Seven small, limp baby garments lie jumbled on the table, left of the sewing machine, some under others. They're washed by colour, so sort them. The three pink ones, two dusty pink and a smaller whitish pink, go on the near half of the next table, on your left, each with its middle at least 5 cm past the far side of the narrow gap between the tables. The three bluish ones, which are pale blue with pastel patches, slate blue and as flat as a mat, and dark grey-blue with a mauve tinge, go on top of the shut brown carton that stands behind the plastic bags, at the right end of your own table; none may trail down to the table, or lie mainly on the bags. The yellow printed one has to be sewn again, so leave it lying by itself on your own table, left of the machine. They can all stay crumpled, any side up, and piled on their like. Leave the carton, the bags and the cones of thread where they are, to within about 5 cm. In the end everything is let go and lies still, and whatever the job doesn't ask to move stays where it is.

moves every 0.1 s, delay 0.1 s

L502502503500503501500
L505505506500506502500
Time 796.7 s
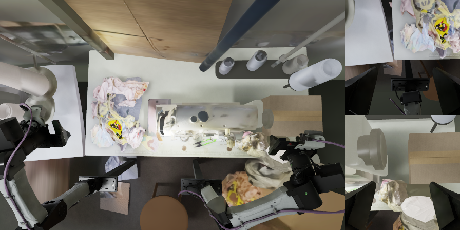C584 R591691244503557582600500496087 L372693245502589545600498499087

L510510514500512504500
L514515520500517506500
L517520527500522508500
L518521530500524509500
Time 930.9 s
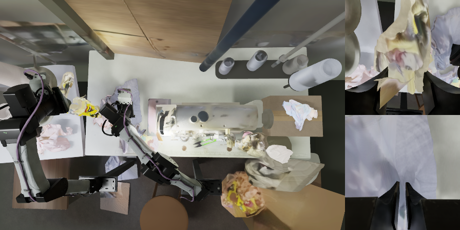C584 R426757281502576565600504493009 L374695278495582557600501508045

R510521493494499496492
R510521493494499496492
R510520493494499496492
R510520493494499495492
R510520493494499495492
R510520493494499495492
R510520493494499495492
R510520493494499495492
R510520493494499495492
R510520493494499495492
R510520493494499495492
R510520493494499495492
R510520493494499495492
R510520493494499495492
R500500500500500500492
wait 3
R502492499499500498492
R503484498498500497492
R504475497497499495492
R506468497496499494492
R506469496497499496492
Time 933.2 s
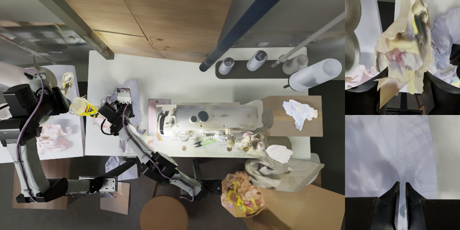C584 R426756281504577563600501492009 L374695278495582557600501508045

R505472496499499497492
R503476496
R499476498
R498475499
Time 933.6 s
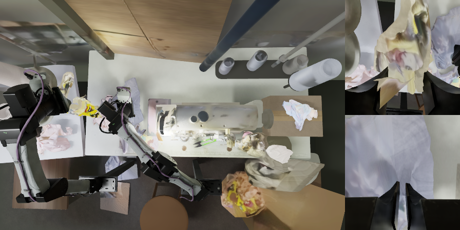C584 R428755280507579560600497492009 L374695278495582557600501508045

R496474500502499501492
R495476501503499502492
R495480501503499502492
R498488499
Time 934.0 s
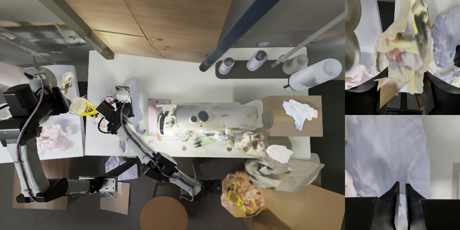C584 R428752280507579560600497492009 L374695278495582557600501508045

R499489500
R499489501
R499489501
R499489501
R499490501
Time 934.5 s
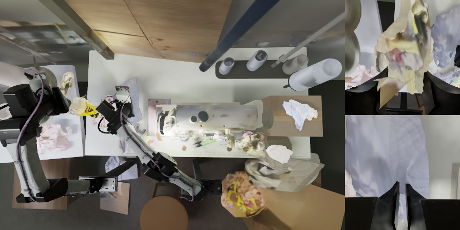C584 R428752280508579560600496492009 L374695278495582557600501508045

R499491501
R499494501
hold
R500502500
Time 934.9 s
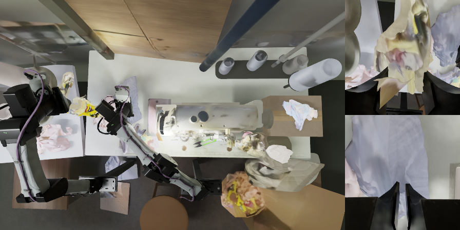C584 R428749281507578562600498492009 L374695278495582557600501508045

R500502500
R500502500
R500502500
R500502500
R500502500
R500502500
R500502500
R500502500
R500489496499497500492
R500476491499494500492
R500462486499490500492
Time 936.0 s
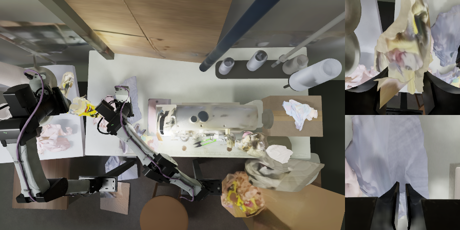C584 R428748280507578562600497493009 L374695278495582557600501508045

R499451481498487501492
R496448471497482501492
R494452463495478500492
R492459454495474500492
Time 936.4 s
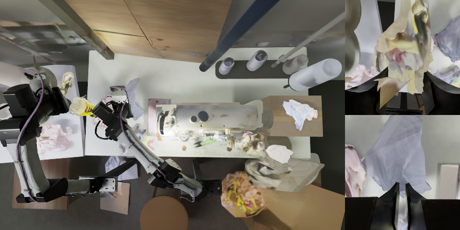C584 R429732278500576564600498503009 L374695278495582557600501508045

R492468449494472499492
R492475447493471498492
R490476449494471499492
R490481453494473499492
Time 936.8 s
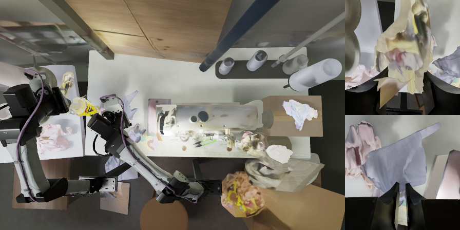C584 R429718265485577563597498526009 L374695278495582557600501508045

R492485456494475499492
R492494469495481499492
R494503480494487499492
R494509488494492499492
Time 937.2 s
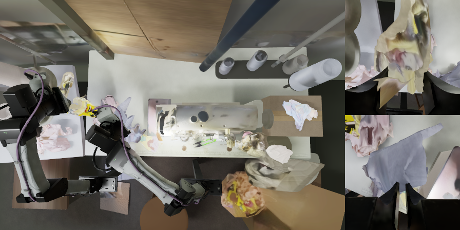C584 R429710255474577559590497544009 L374695278495582557600501508045

R494511490494494499492
R494510491495495500492
R493509492495496500492
R494508493496497500492
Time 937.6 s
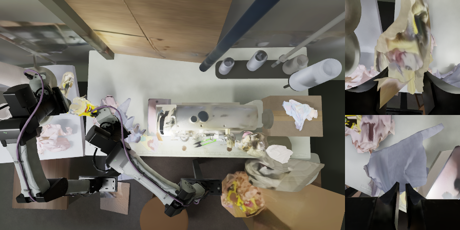C584 R429710254473578556588497547009 L374695278495582557600501508045

R495507495497498500492
R496506497
R497506499
R499506500
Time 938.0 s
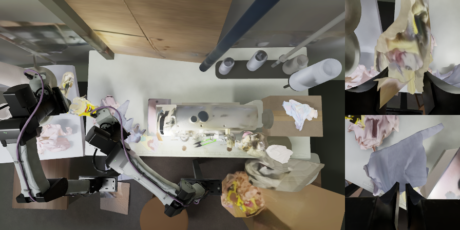C584 R428711252471579554587499549009 L374695278495582557600501508045

R500505501
R500505501
R499504501
R499504501
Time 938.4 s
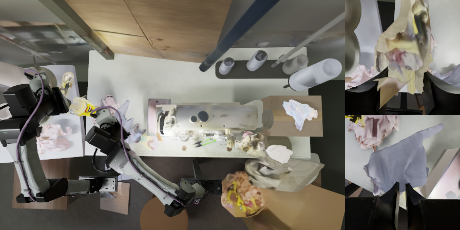C584 R428711252471579554587499549009 L374695278495582557600501508045

R499504501
R499503501
R499502501
hold
hold
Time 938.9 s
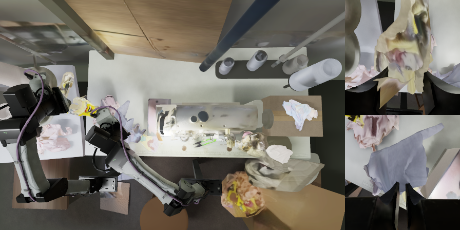C584 R428712252472580553587498549009 L374695278495582557600501508045

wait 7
R500484496502497502492
R501470491504495504492
R502469491505495504492
R503455488507493505492
R506441485509492507492
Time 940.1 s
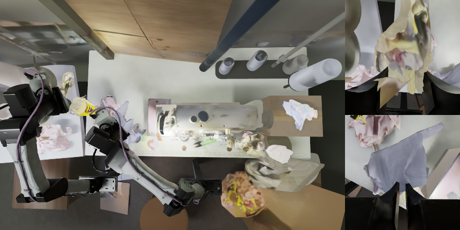C584 R427712251471580553586498551009 L374695278495582557600501508045

R508428483511491509492
R509433485510492509492
R511433484510492508492
R512437482510492507492
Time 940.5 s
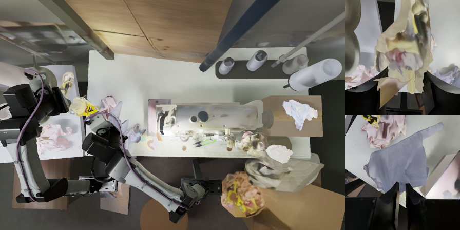C584 R427700248462574555582500557009 L374695278495582557600501508045

R512437480510491506492
R512444481509492506492
R517441483509494507492
R522440483510495507492
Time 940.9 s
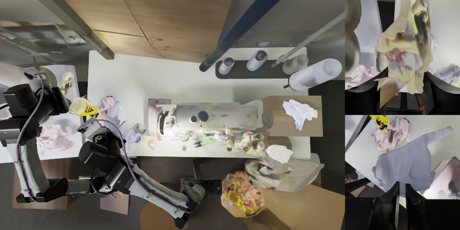C584 R427688245455569557578499563009 L374695278495582557600501508045

R525436482511495508492
R524444483510495507492
R529445484510497507492
R533446486510498507492
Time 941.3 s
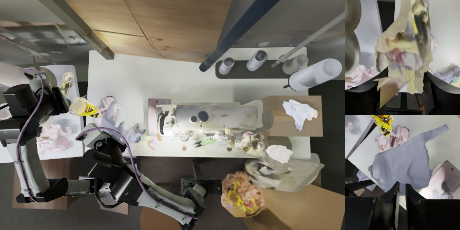C584 R431676242450563559576499565009 L374695278495582557600501508045

R538445487511499508492
R534450488510500508492
R540451490510502508492
R544452493510504508492
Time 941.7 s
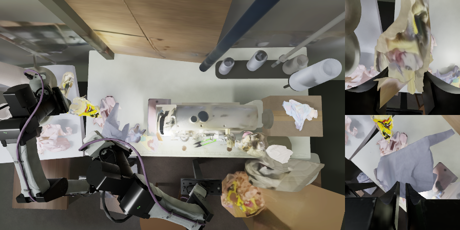C584 R437666239446557562575499566009 L374695278495582557600501508045

R549452495511505508492
R542456494510504507492
R543455492511504508492
R545456492511504508492
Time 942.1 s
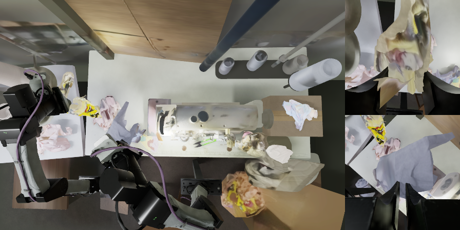C584 R446658240446550567578499563009 L374695278495582557600501508045

R550456493511506508492
R543461492510505507492
R543464491509505506492
R546466491509507505492
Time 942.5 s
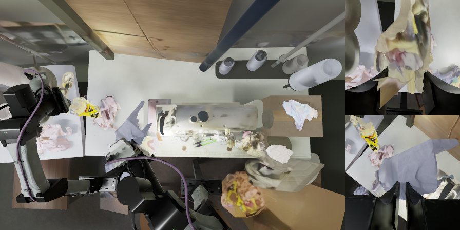C584 R457650240448543574581499558009 L374695278495582557600501508045

R553466492509509505492
R545469490508507505492
R547471489508509504492
R549475489507510503492
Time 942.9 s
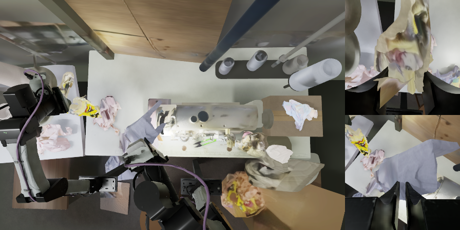C584 R468645242454539580586500550009 L374695278495582557600501508045

R555478491506513503492
R547480489506510503492
R546481488506510502492 L510502501499503500500
R547483487506511502492 L520503502499505500500
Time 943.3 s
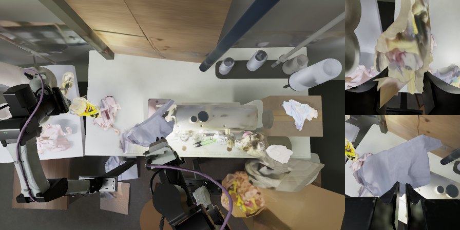C584 R481643244465538586592500538009 L374695278495582557600501508045

R553485490505514501492 L529504503498507500500
R540486488505510501492 L526503503498506500500
R539487488505510500492 L530502503498507500500
R541487488505510500492 L534501503499508500500
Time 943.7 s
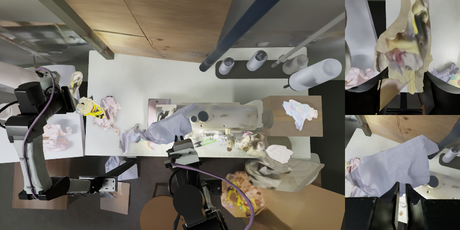C584 R495642245477537590597500525009 L382697279499584555600501501045

R550487489505514500492 L543501503499510500500
R538487486505510500492 L534500501499507500500
R534487485505508500492 L531505503497506500500
R536487485506509499492 L530510505496505500500
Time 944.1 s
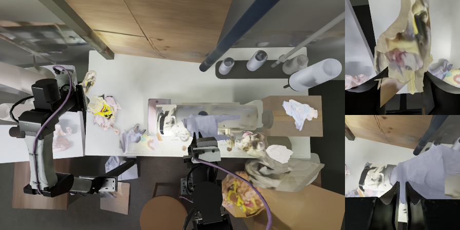C584 R508642247491538592600500510009 L394698281505584554599501490045

R545486485506512499492 L536514506496507500500
R533486484506508499492 L531513503496506500500
R531488486505507499492 L525517505495504501500
R532489486505507498492 L521520510495502501500
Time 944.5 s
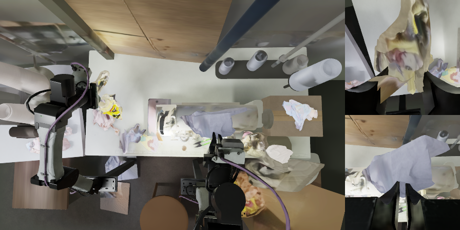C584 R522642247504538592600501495009 L403704284508587549598501482045

R539489486505509498492 L522527513494502501500
R528490488505506498492 L518524509494501501500
R527490490505505497492 L515523510496501501500
R530491492504506497492 L513521513498500501500
